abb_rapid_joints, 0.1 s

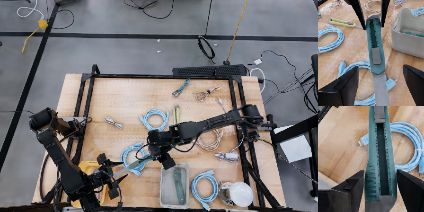R joints 14 113 89 -30 -9 -11, -137 33 126, -27 52 -81, 88 48 1, 35. L joints -57 101 72 -53 -59 -76, -206 158 161, 41 -75 -51, -89 -44 -6, 47. Camera -295 4 1033, 41 1 -91, 2 -100 0
T_ROB_R: MoveAbsJ [13.5,113.0,89.0,-30.2,-8.7,-11.1], vmax, fine, tool0;
T_ROB_R: g_MoveTo 35.2;
T_ROB_L: MoveAbsJ [-56.7,101.1,72.4,-52.9,-58.9,-76.2], vmax, fine, tool0;
T_ROB_L: g_MoveTo 47.1;

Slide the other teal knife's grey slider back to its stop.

T_ROB_R: g_MoveTo 0.0;
T_ROB_L: MoveAbsJ [-56.5,103.1,74.8,-56.0,-59.8,-80.3], vmax, fine, tool0;
T_ROB_L: g_MoveTo 48.2;
